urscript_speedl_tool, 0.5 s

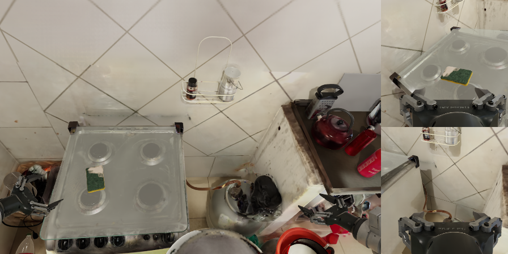R 501 794 339, -36 60 71, 89 0 45, 102. L -364 794 345, 42 60 68, 70 25 -66, 102. Camera 957, 8 78 62, 99 -10 0

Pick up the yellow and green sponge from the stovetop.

speedl(in_tool([0.000, 0.000, 0.000, 0.00, 0.00, 0.00]), a=5) # right
rq_move(0) # right
speedl(in_tool([0.115, 0.086, 0.185, -0.72, -0.05, 1.55]), a=5) # left
rq_move(0) # left
